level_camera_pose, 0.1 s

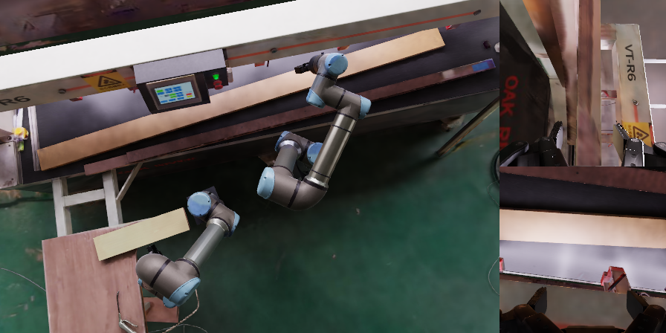R 253 1308 653, -17 88 44, -93 0 -36, 88. L -511 1687 -165, -55 0 84, 0 -100 0, 58. Camera 1701, 0 99 15, 100 0 0
R563827413483588544407500464088 L372922209445500584500400500058

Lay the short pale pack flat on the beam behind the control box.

L371921211445500584500400500058
